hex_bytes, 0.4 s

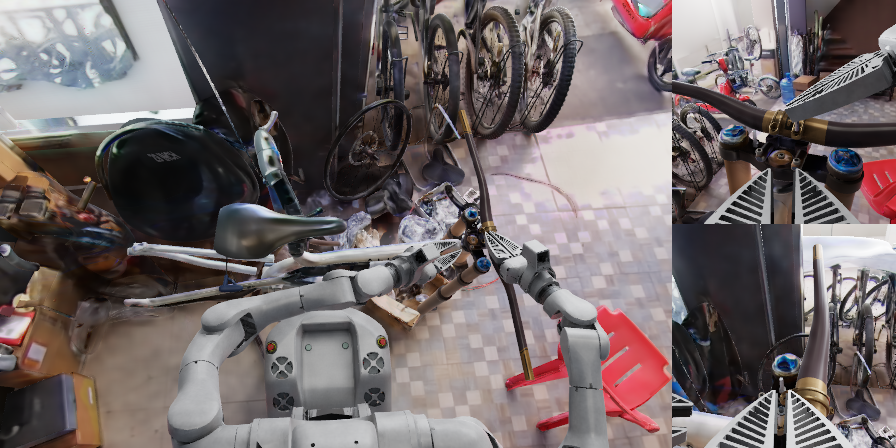R 444 1193 511, -32 49 81, 94 9 32, 7. L 345 1212 482, 80 39 46, 46 9 -88, 17. Camera 2434, 1 91 42, 100 -1 0

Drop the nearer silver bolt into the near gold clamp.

801801803800800800FFF800800800800800800D9F
